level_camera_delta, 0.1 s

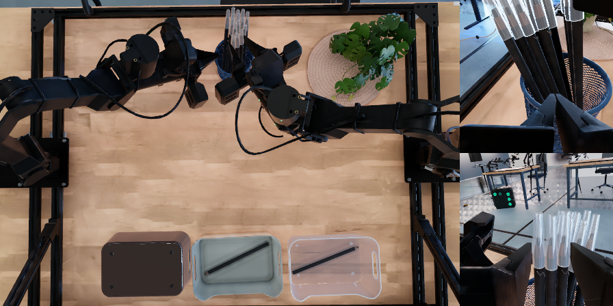R 14 692 250, -52 14 84, 85 11 51, 29. L -40 753 245, 86 39 34, 37 0 -93, 0. Camera 859, -1 100 4, 100 1 0

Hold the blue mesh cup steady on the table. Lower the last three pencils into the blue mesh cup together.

R500500499500500500513
